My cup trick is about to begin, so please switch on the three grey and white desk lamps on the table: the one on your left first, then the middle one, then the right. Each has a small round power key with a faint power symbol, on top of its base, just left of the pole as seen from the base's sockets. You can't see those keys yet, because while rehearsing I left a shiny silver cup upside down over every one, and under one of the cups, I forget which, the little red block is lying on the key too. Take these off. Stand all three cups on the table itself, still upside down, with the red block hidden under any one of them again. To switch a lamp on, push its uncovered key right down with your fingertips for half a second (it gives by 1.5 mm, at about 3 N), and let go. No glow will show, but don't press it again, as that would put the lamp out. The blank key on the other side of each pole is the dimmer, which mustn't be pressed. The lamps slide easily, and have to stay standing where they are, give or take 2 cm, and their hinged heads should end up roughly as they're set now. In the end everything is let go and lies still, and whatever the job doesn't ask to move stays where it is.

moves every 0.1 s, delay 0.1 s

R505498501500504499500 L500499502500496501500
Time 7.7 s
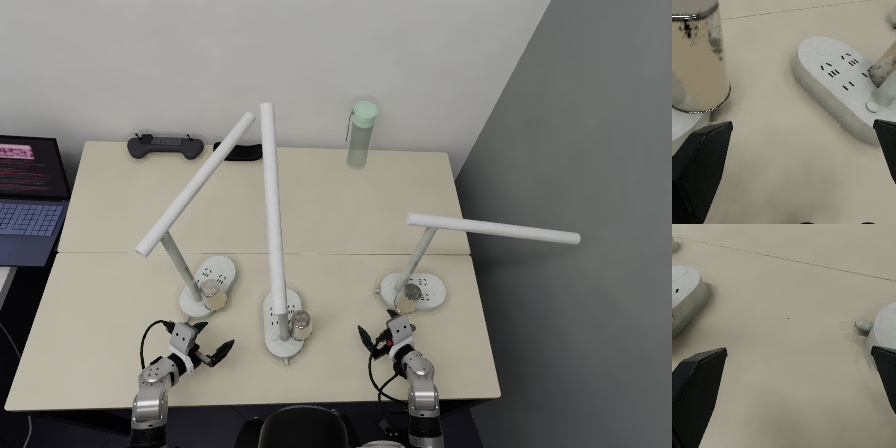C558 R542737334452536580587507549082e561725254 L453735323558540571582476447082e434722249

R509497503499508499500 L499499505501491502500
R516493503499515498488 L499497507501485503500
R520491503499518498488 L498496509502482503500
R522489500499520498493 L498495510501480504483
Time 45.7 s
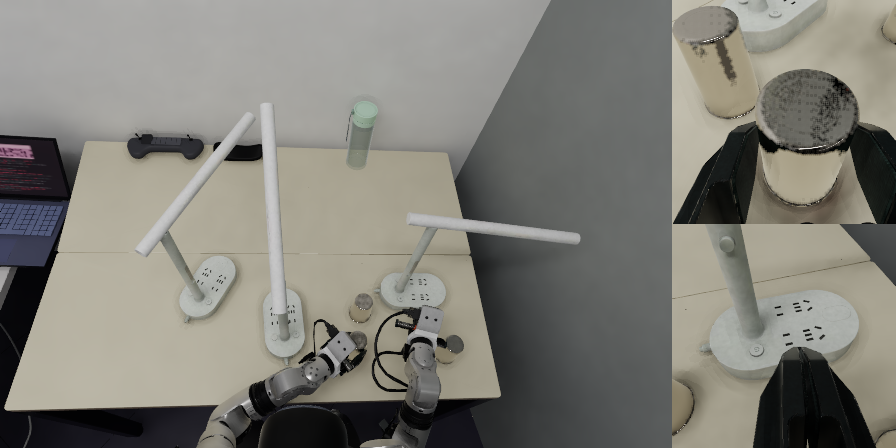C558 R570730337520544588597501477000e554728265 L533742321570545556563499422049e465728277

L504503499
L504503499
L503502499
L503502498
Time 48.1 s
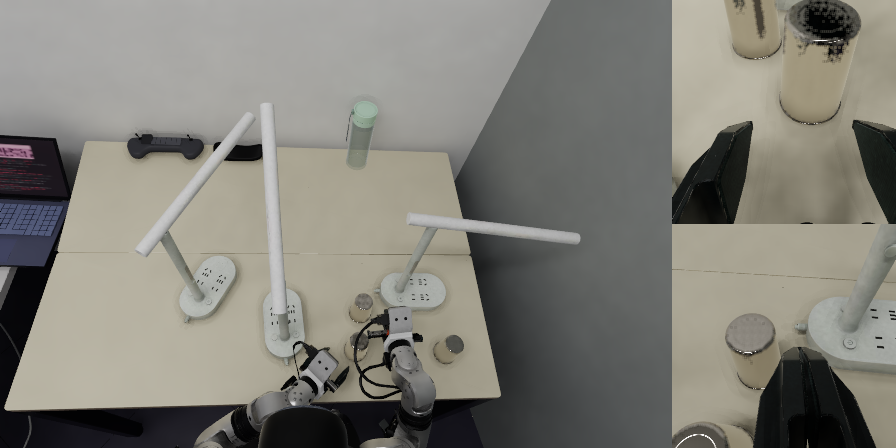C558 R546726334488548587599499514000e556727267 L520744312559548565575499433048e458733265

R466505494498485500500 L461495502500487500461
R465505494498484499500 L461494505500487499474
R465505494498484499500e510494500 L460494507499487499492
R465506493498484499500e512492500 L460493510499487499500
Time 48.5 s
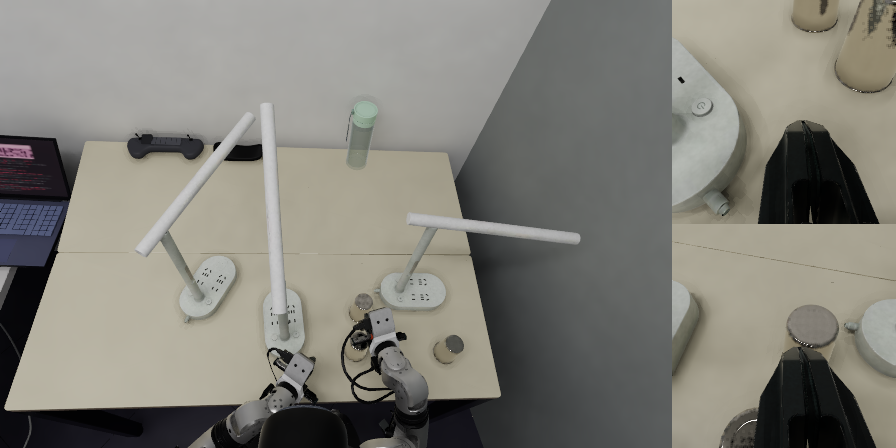C558 R535728332473550582595499532000e556726268 L505744312547550573584500446000e451732258

R465508493497484501500 L460493511500488499500
R465510493496485501500 L459494511500488500500
R467510493496485500500 L459494512500488500500
R468512493496485499500e507492507 L460492514499488499500
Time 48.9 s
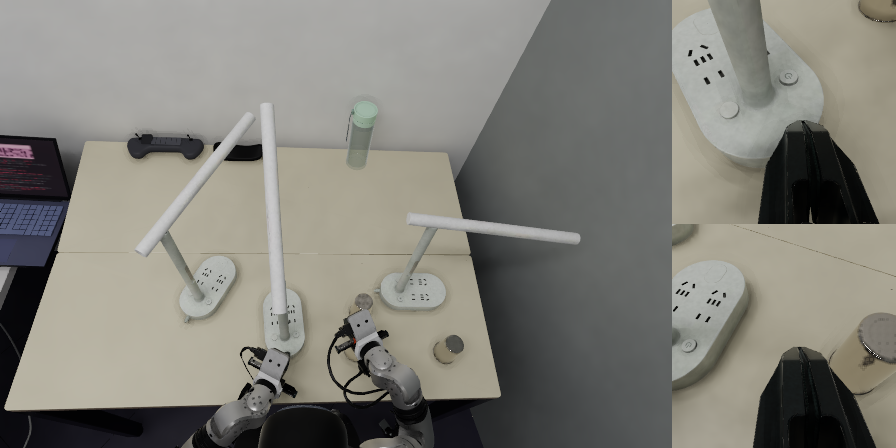C558 R523730329458553574587499550000e559724269 L490744315535552578591500459000e445730254

R469513493497486498500e508491507 L459494514499488499500
R469516492496486498500 L459495514499487500500
R467518491496486499500 L458497515499486500500
R470519492496486498500 L458496516498486500500
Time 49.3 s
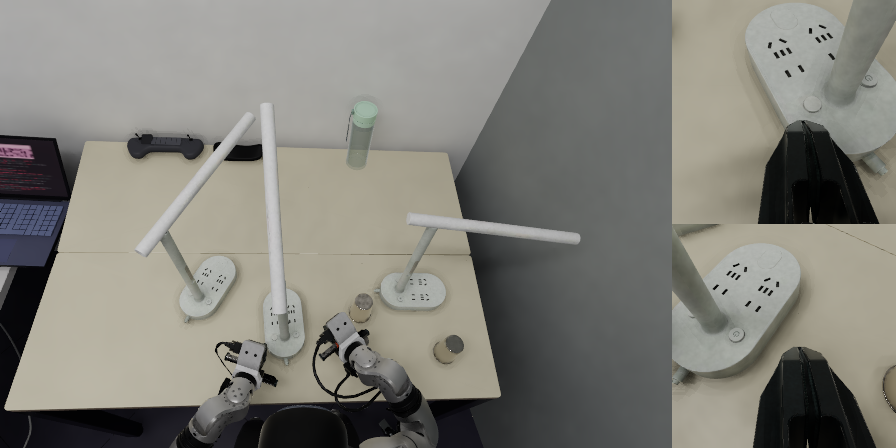C558 R511735326447557563576499565000e560722272 L477742319524554581596499472000e442728252

R474518494497488498500 L457498517498485500500
R477516495497490498500 L458497518498485501500
R480515495497491498500 L459497519498485501500
R488509498498495499500 L460497522498483501500
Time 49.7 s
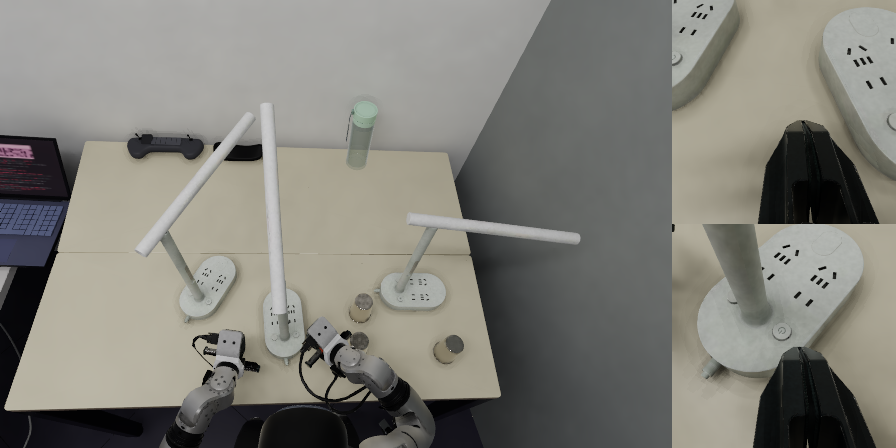C558 R502741323440561552565500576000e558722275 L463742324510556582599499488000e440727254

R495503500 L461499524497481500500
R499499502 L468500520497484500500
R500498502 L473501518497485500500
R500498502 L478501517498486500500
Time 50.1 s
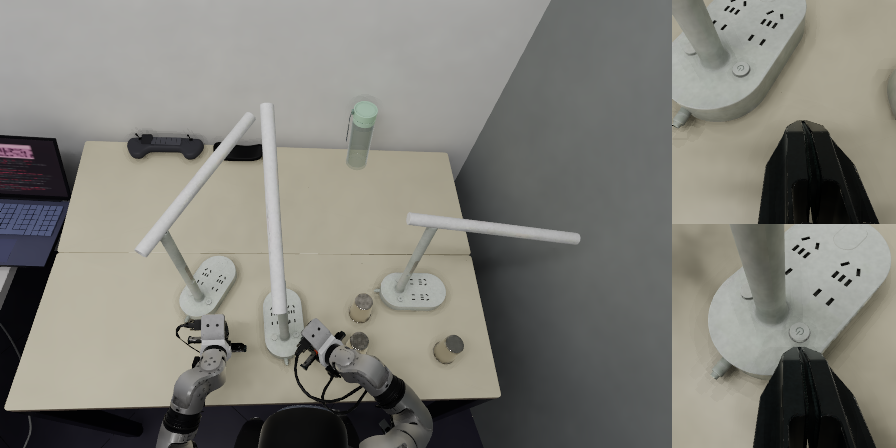C558 R500743322439563548563501578000e557722276 L452742332495559580600499507000e441727260

R500498502 L481500517498487500500
R500498502 L482500514498489501500
R501498502 L486499509499493501500
R501498502 L488498507500494501500
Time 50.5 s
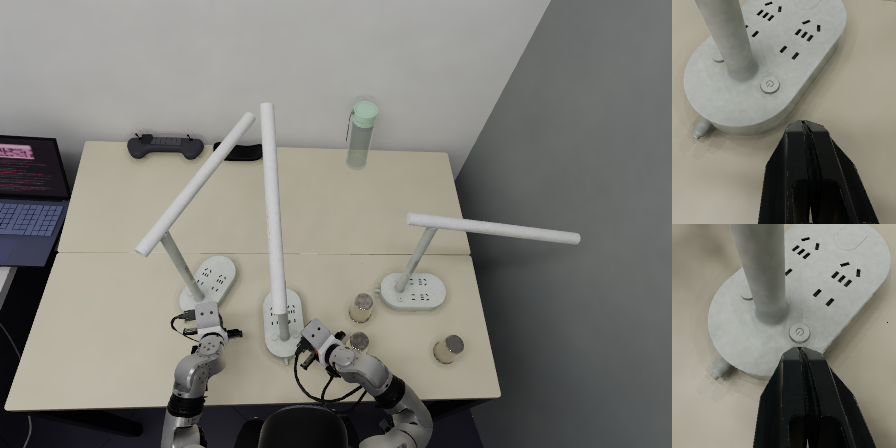C558 R500743322439563549563501578000e557722276 L447742337486562577598499519000e443726266

L490497508501494501500
L489496509501493501500
L490496509501493501500
L490496508501494501500
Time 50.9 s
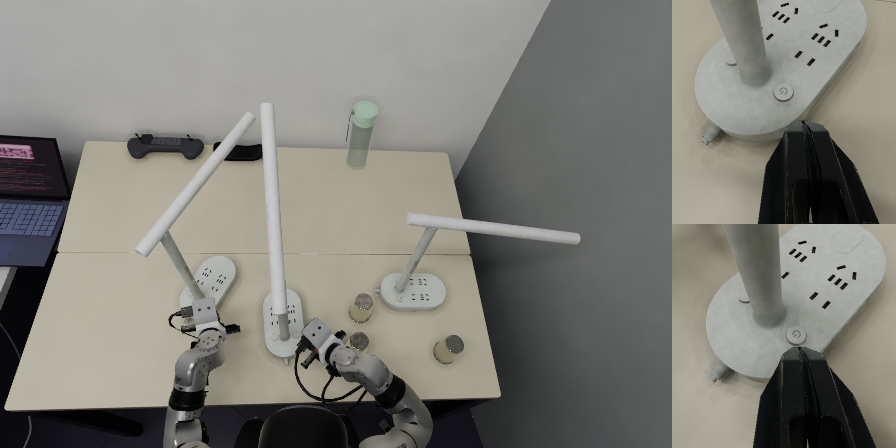C558 R500743323439562549563501578000e557722276 L444743339481563575597500525000e444726268

L490496508501494500500
L491496507501495500500
L493495506502496500500
L495495504502497501500
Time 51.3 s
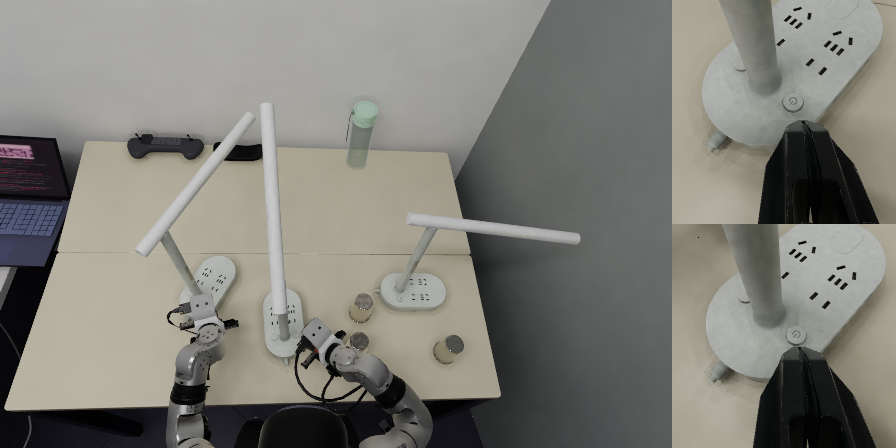C558 R500743323439562549563501578000e557722276 L443743341478564574596500529000e445725270

L496495503
L497494503
L497494503
L497494503
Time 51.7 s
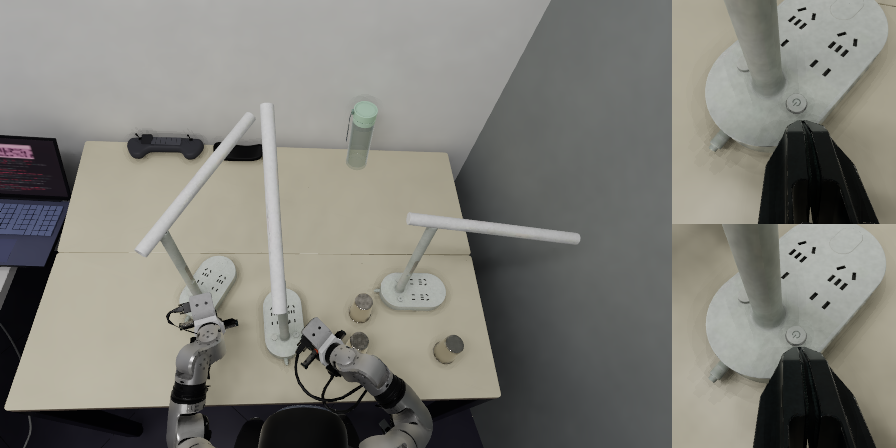C558 R500743323439562549563501578000e557722276 L442743341477564573595500530000e445725270

L497496502
L497497501
L498498501
hold
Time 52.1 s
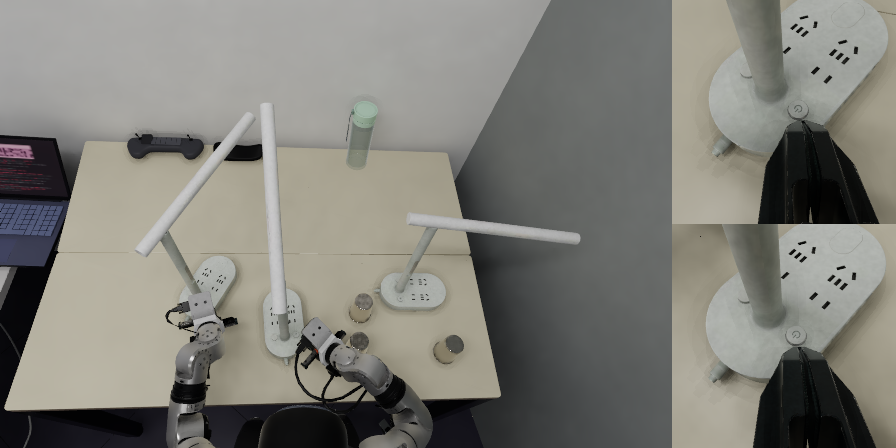C558 R500743323439562549563501578000e557722276 L442742341476563574595500531000e445725271

hold
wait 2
L498504506
L496508511
L497509511
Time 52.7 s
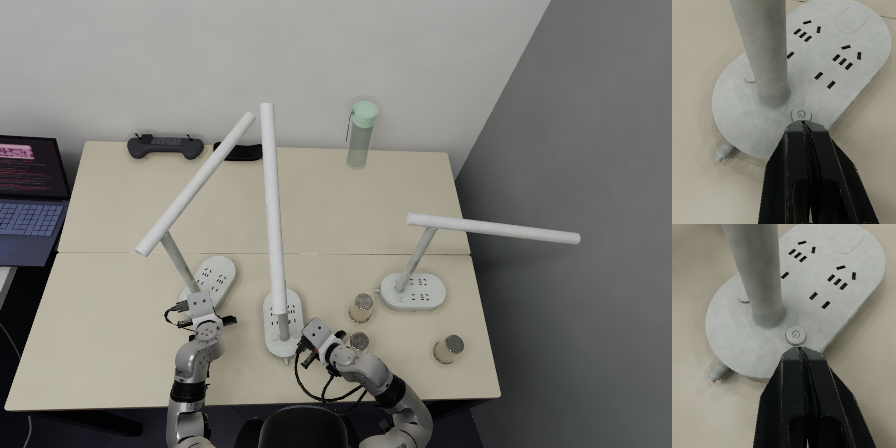C558 R500743323439562549563501577000e557722276 L440743343475562574595500532000e445725271

L498510508
L499509506
L499507505
L500507503
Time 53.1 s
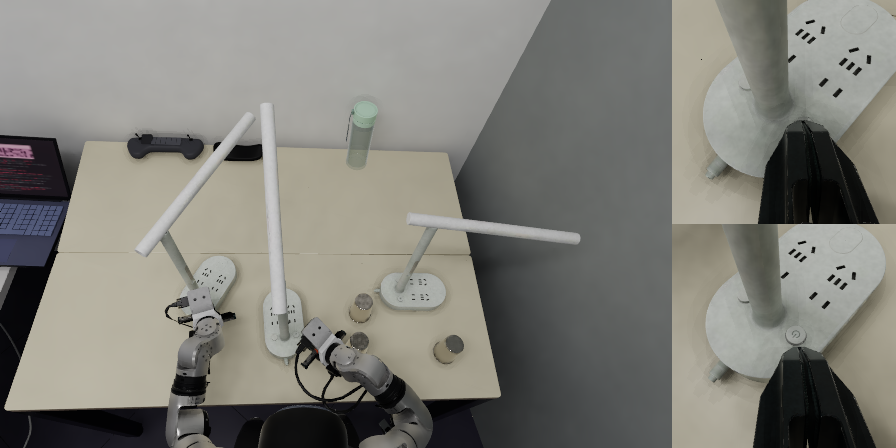C558 R500743323439562549563501577000e557722276 L440746345475563574595500532000e445724272

L501507501
L501506500
L501508499
L502510499
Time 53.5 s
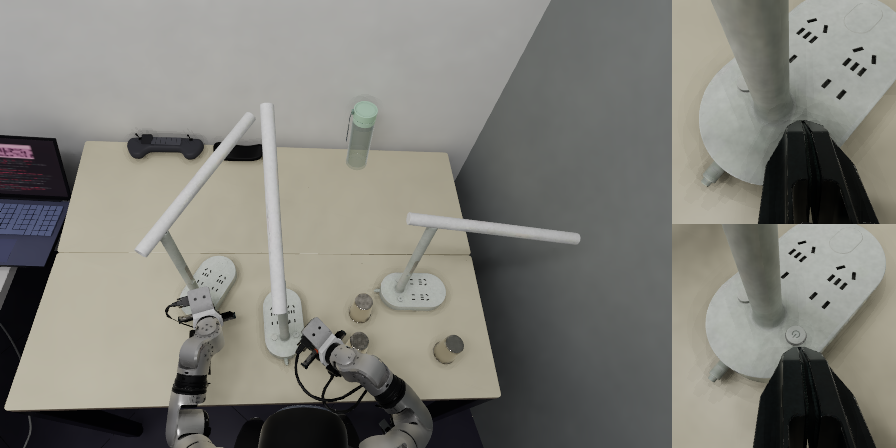C558 R500743323439562549563501577000e557722276 L439747346475562574595500532000e445724272

L502509499
L502508498
L502508497
L502508496497501499500
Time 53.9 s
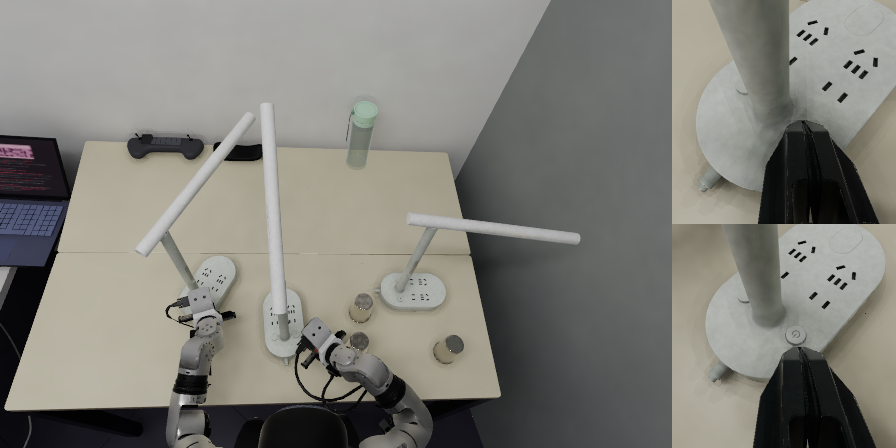C558 R500743323439562549563501577000e557722276 L439747347475560575595500532000e445724272

L503508496497501499500
L502507496
L502506497
L502506497
L502505497
L501505497
L502506497
R494504504 L503494494499501500500
R489508509 L503482491
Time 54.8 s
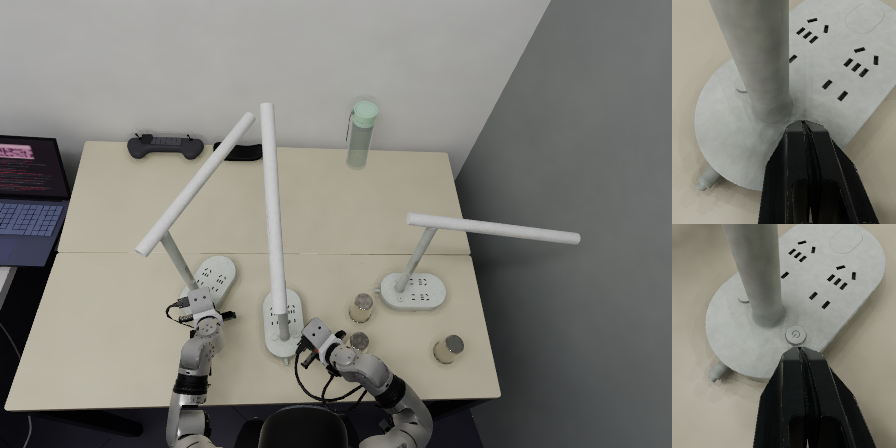C558 R500743323439562549563501577000e557722277 L439748347475561575595500532000e445724272

R488510509 L506471484505501502540
R492510505 L506464482512500503540
R495508503 L506463483515500503540
R495505502 L506469490513500502540
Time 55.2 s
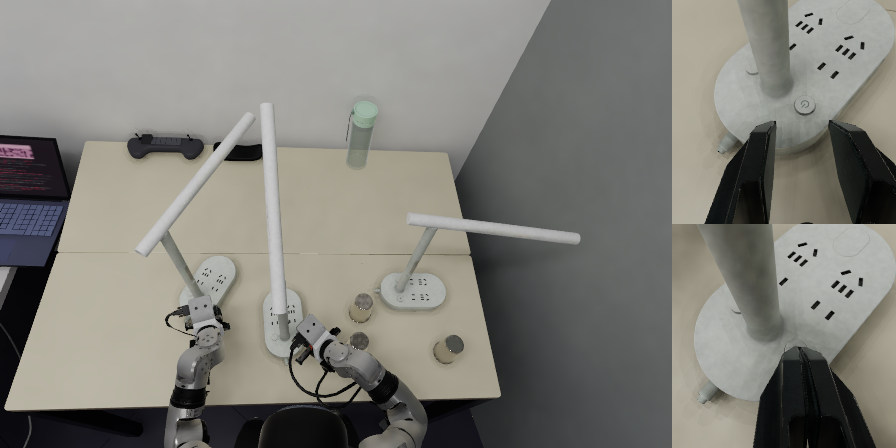C558 R497746326439563549564501577000e555722278 L441742340474559577595502531037e444726268

R496503501 L504473492511499501538
R497503500 L503477493509499501523
R498503500 L502480493509499501508
R498503499 L502482494508500501500
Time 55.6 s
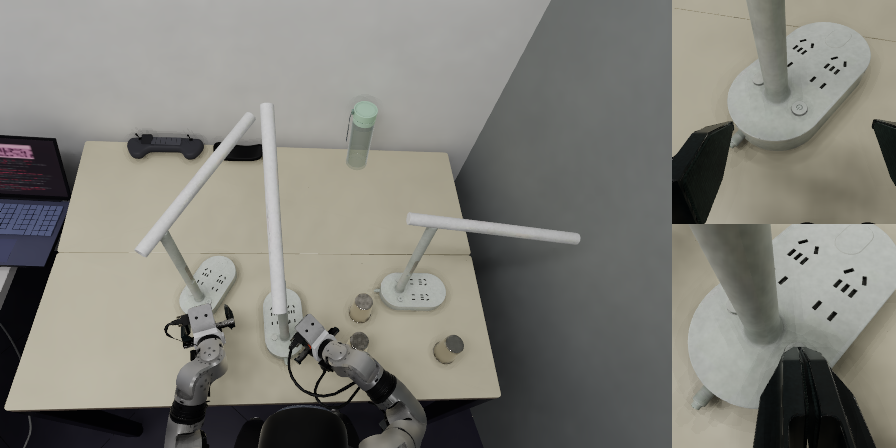C558 R496747326439563549563501577000e554722278 L443735336473550582595501531081e444728263

R499503499 L502484496507499501500
R499503499 L501484497506499500500
R499503499 L501488497505499500500
R499505499 L500491498504500500500
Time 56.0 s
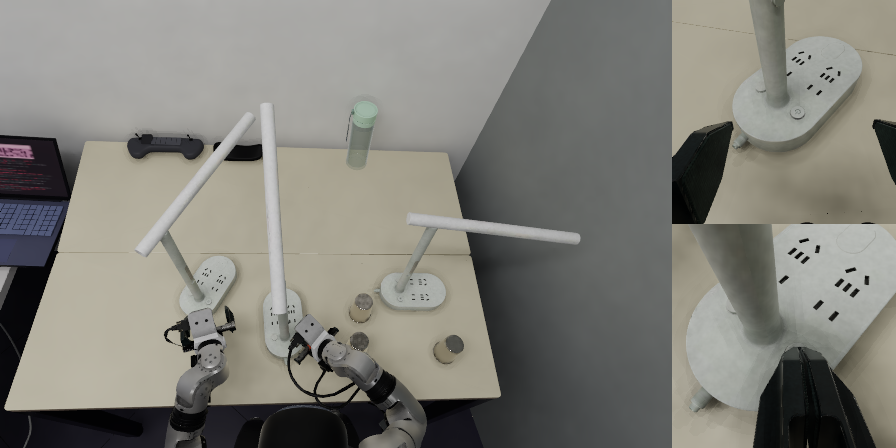C558 R496748326439562549563501577000e554722278 L444732333472545585595501531081e445729261

R499508499 L499493500503500500500
R500509498 L499494502
R501508497 L499494502
R501507496 L499494502
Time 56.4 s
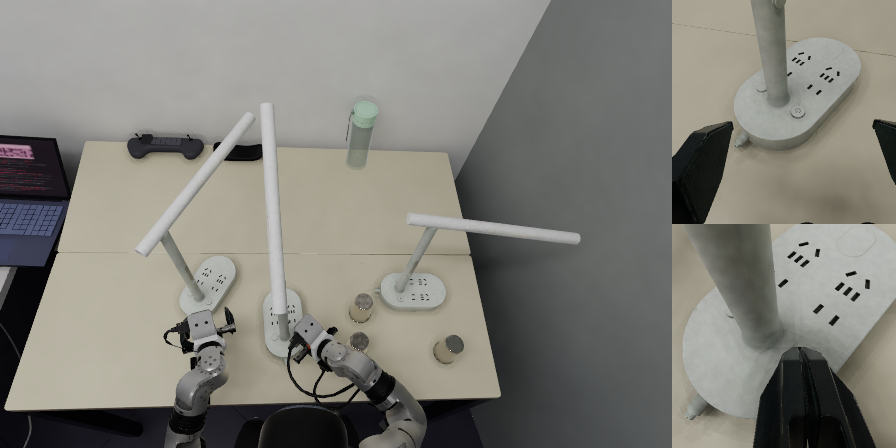C558 R495748327438560550563500577000e554723278 L444732333472545585595501530081e444729261

R502507496 L499494502
R502507496 L499495502
R502507496 L500496501
R502507496 L500497501
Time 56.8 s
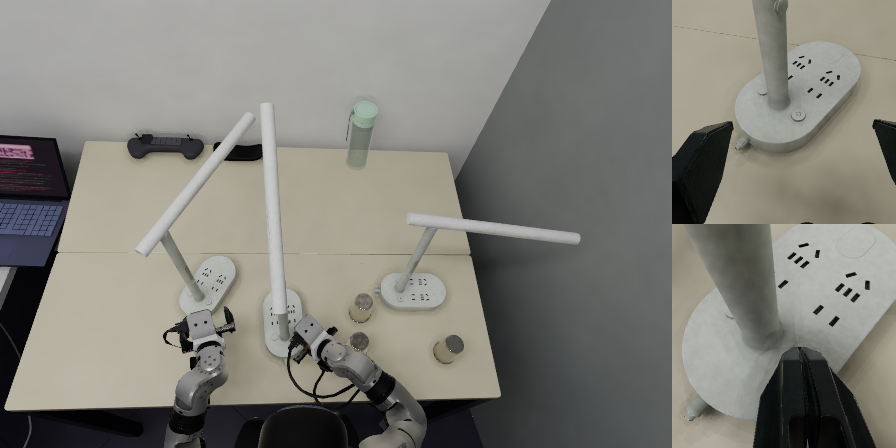C558 R495748327438560550563500577000e554723278 L444731333472544585595500531081e444729261

R502507496 L500498500
R502507496
R502506496
R502507496
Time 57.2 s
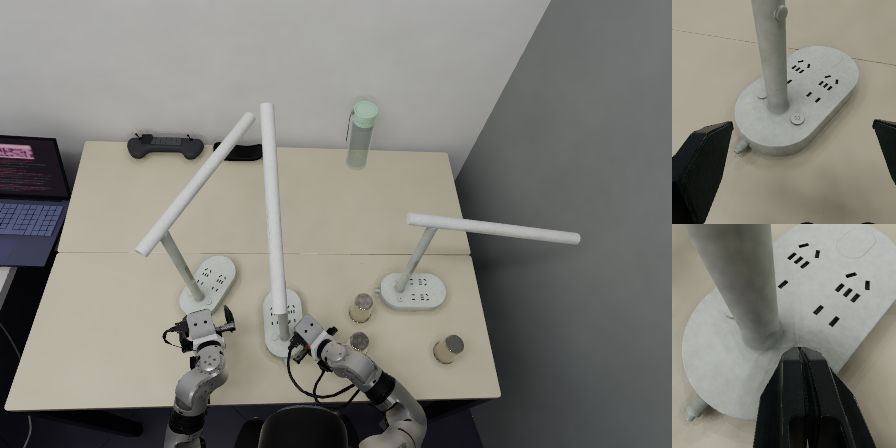C558 R495748327438560551563500577000e554723278 L444730333472543586595500531081e444729261

R502507496
R505494496498501498500
R508481496499502499500
R517468502501510501500
R522458510505516505500
R531460513507520506500
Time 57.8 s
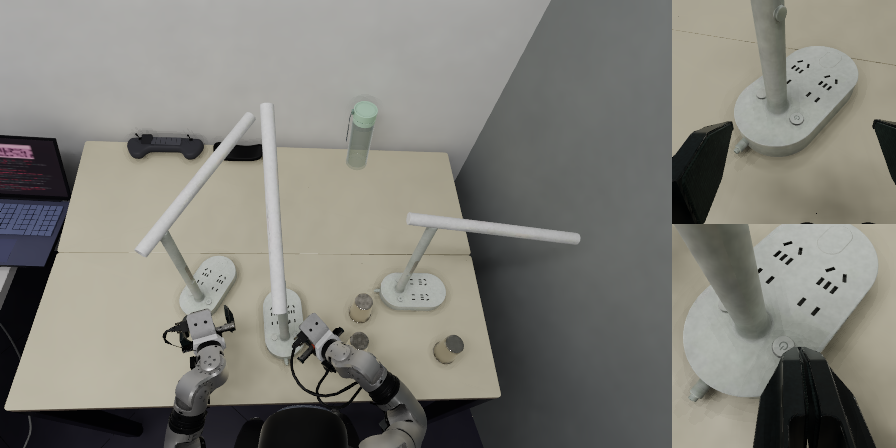C558 R500743327443562554569500572000e555723277 L444730333472543586595500531081e444729261

R539464514507520505500
R541471514507519505500
R539476513507516504500e515494493
R536480512506514503500e518492493
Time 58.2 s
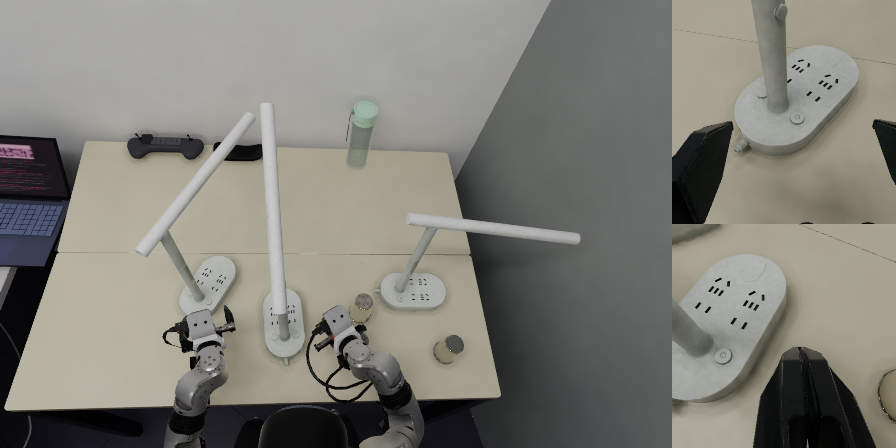C558 R514734332456557570584499554000e555724275 L444730333472543586595500531081e444729261

R534480512506513504500
R534483512505514505500
R539485512505515504500
R540488513505515503500
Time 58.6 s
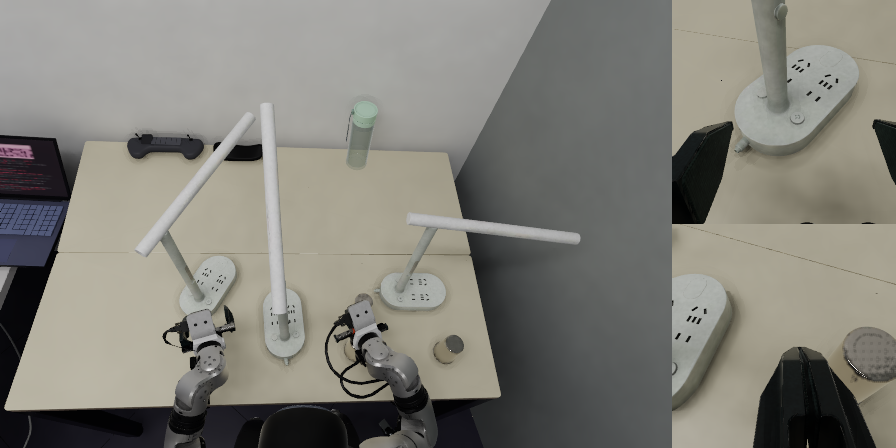C558 R527729335467552579592499539000e561722272 L444730333472543586595500531081e444729261

R541491513504515502500e512493492
R541493513503515502500e510493493
R541499513501516502500
R539506512500516502500
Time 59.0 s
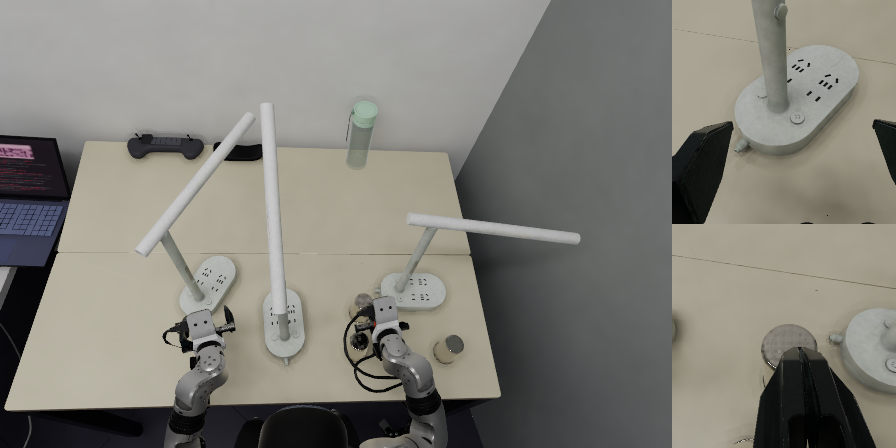C558 R542728340483551584598500520000e564720269 L444730333472543586595500531081e444729261

R537508511499516501500
R533513510497514500500
R528516509496513500500
R523516508496511500500
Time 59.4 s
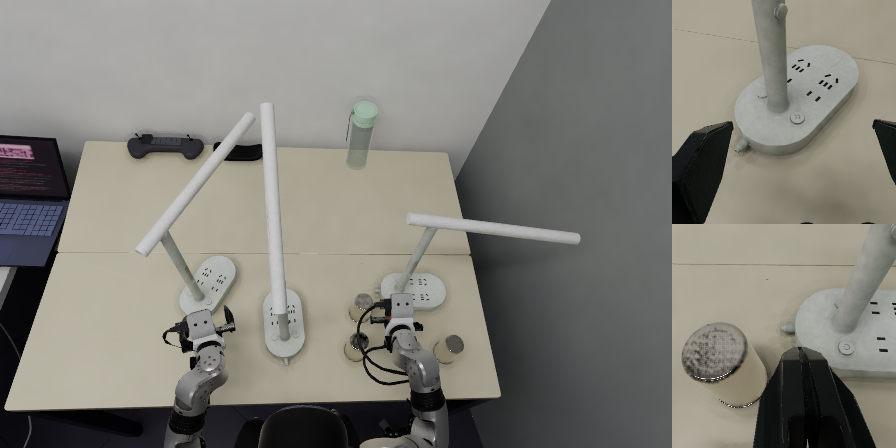C558 R553733343495555583600501505000e564720269 L444730333472543586595500531081e444729261

R517513507497509500500
R510506505499505500500
R508504505499504500500
R508503505500504500500
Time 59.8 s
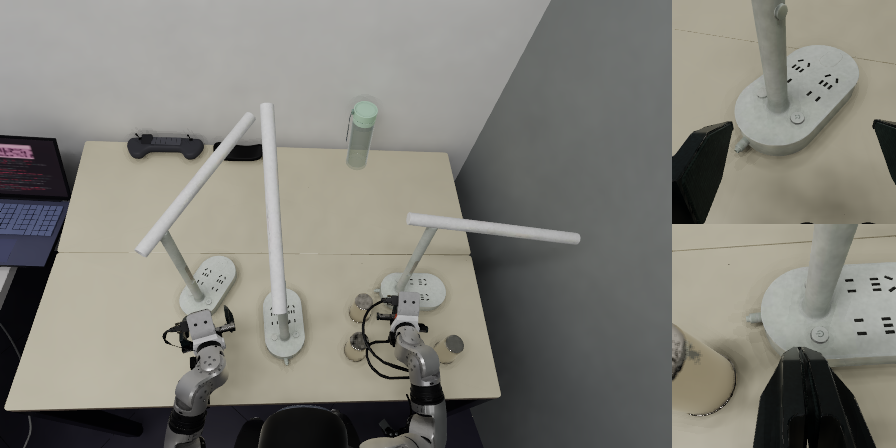C558 R558739344503560580600501496000e564720270 L444730333472543586595500531081e444729261

R508504505500504500500
R507503505500504500500
R505502505500503500500
R505501505500503500500
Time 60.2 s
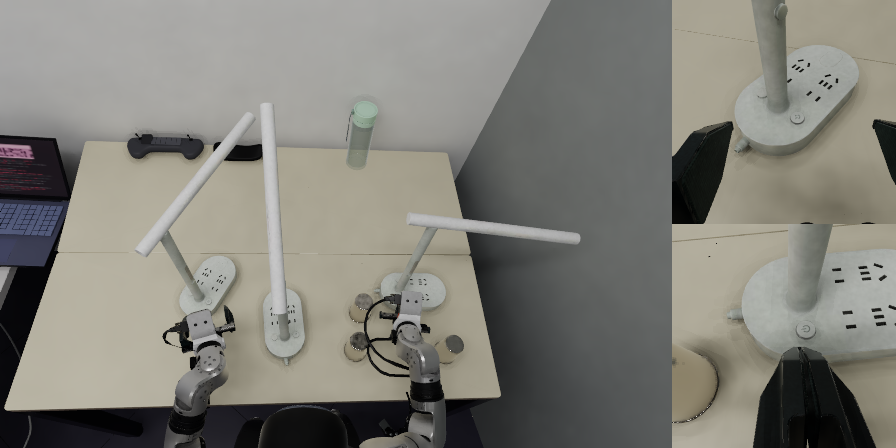C558 R561742344507562578600500491000e563720270 L444730333472543586595500531081e444729261

R505501505
R504500505501503500500
R503498504
R501496504
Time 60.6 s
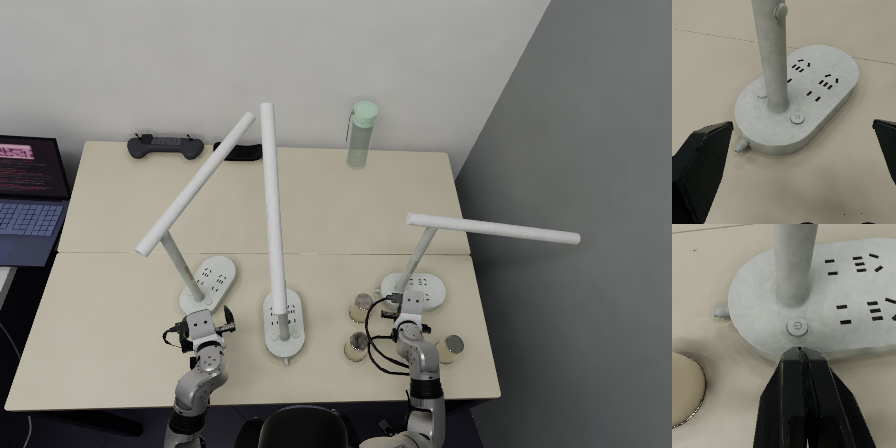C558 R562744345508564576599500489000e563720271 L444730333472543586595500531081e444729261

R501494504
R500494504
R500495504
R500495504
R500496503
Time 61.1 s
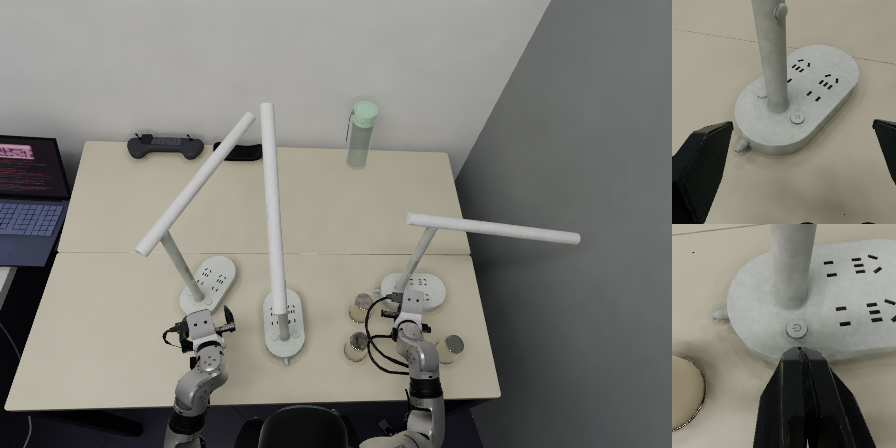C558 R563744345509563577599500488000e563720271 L444730333472543586595500531081e444729261

R500497502
R500498501
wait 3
R501503507
R502506512
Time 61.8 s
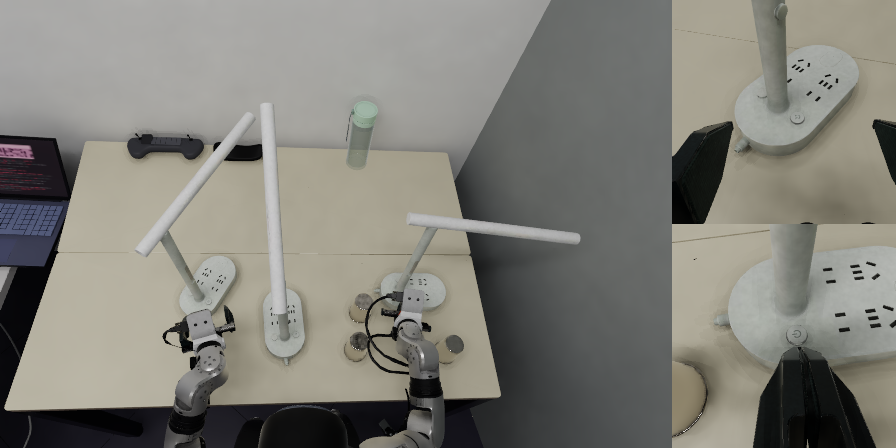C558 R563743347509562578599501488000e563720272 L444730333472543586595500531081e444729261

R503508511
R503511507
R502510506
R501508505
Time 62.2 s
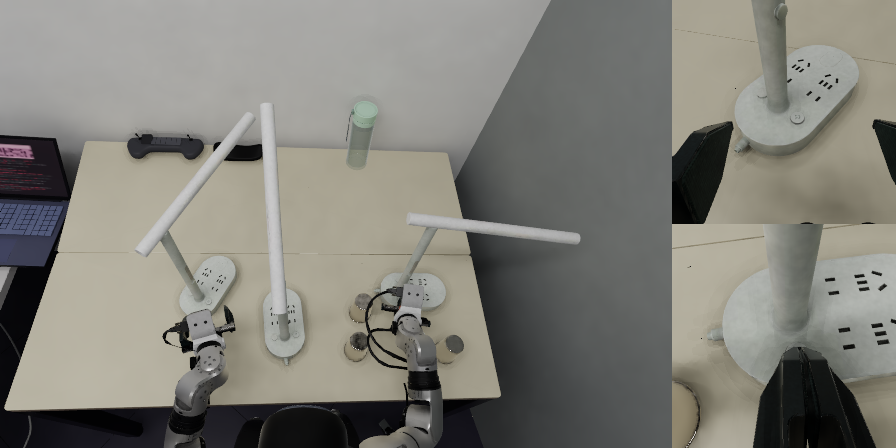C558 R563746350510562578599500487000e562719274 L444730333472543586595500531081e444729261

R500508502
R500509500
R500507500
R500509499
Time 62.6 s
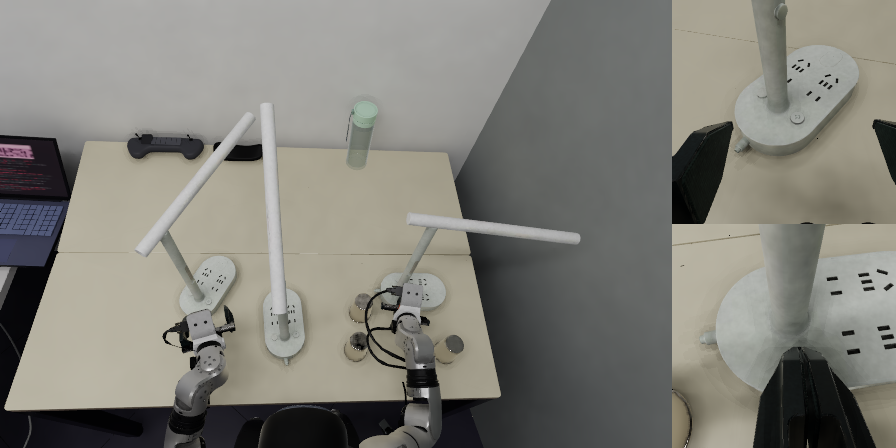C558 R563747351510562578599500487000e562719275 L444730333472543586595500531081e444729261

R500510499
R500509499
R499508497
R499508496
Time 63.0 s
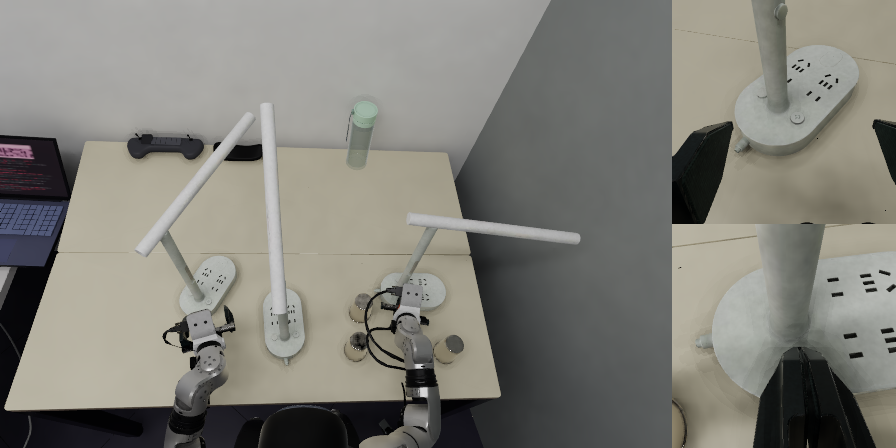C558 R564748352510561579599501487000e561719275 L444730333472543586595500531081e444729261

R499508496
R499508496
R499508496
R499507496
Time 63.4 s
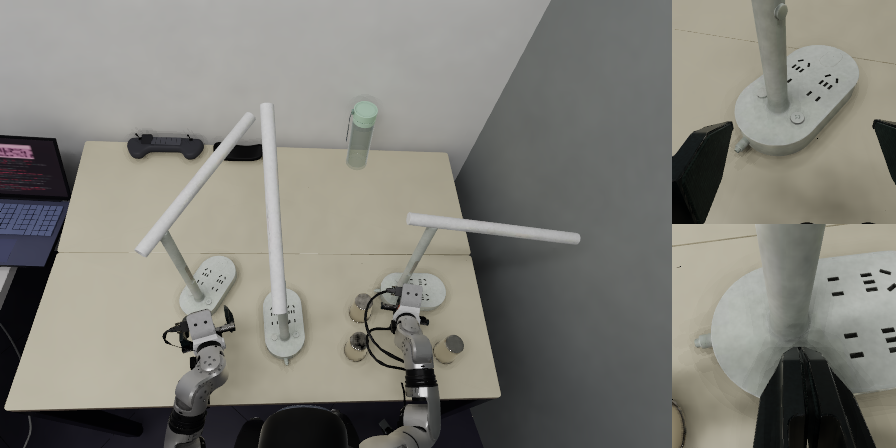C558 R564748352510561579599500487000e561720275 L444730333472543586595500531081e444729261

R499506496
R499506496
R499505497
R499505497
R499494493
R498482490500499500500
R496467479508499499540
R496453472517500498540
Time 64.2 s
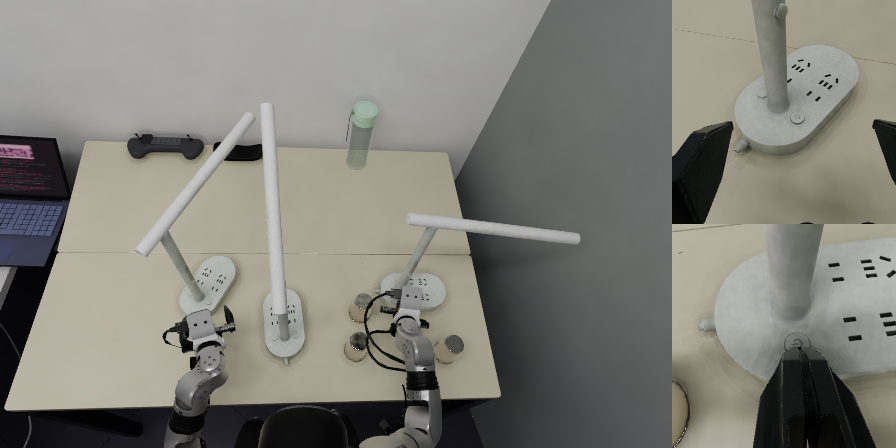C558 R563748348510563577599499488005e562720272 L444730333472543586595500531081e444729261

R495445475522500498540
R494445480522500498540
R496461491516500499538
R498475499510500500523
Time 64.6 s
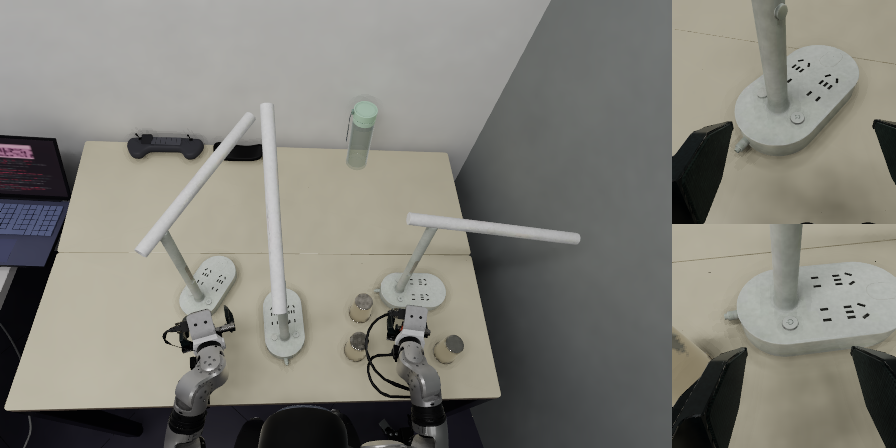C558 R562736338511549586599499488066e564722260 L444730333472543586595500531081e444729261

R500486503506500500508
R501490502504500500500
R501491502504500500500
R502491502503501500500
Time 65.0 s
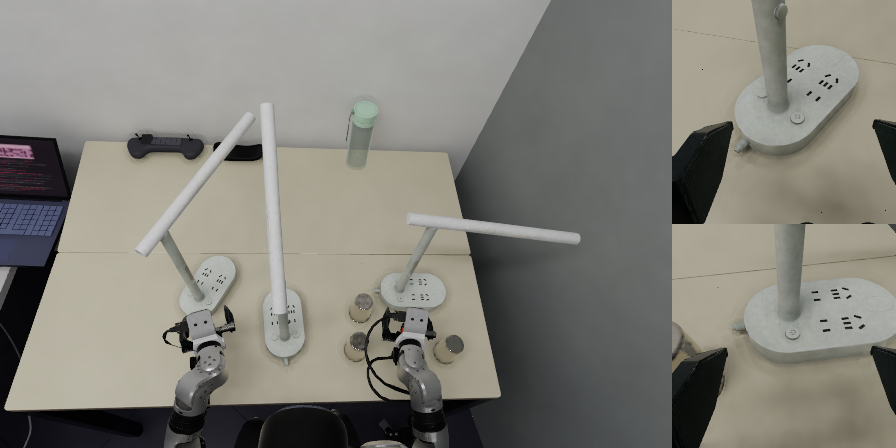C558 R562733337511546588599500488081e564723259 L444730333472543586595500531081e444729261

R501493502
R500496501
hold
hold
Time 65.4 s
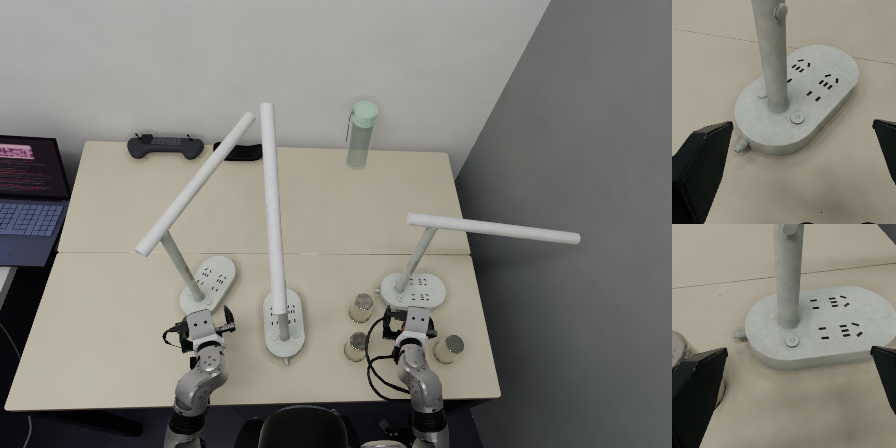C558 R562731338511544589599500488081e564723259 L444730333472543586595500531081e444729261

hold
hold
hold
hold
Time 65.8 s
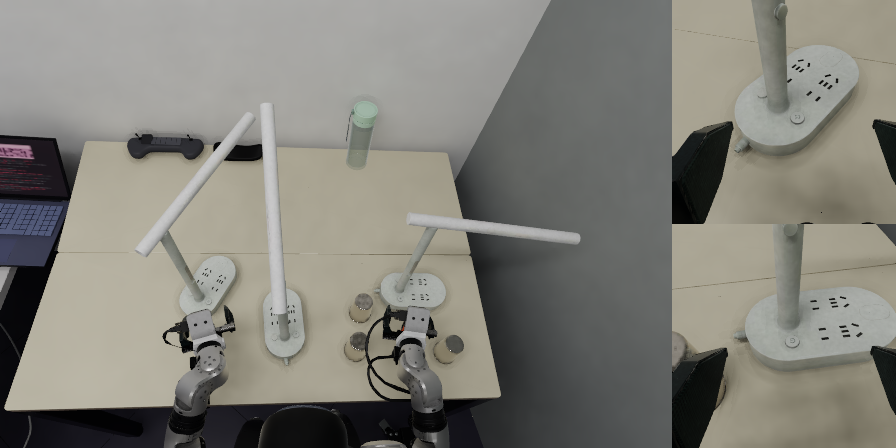C558 R562731338511544589599501488081e564723259 L444730333472543586595500531081e444729261

hold
hold
hold
hold
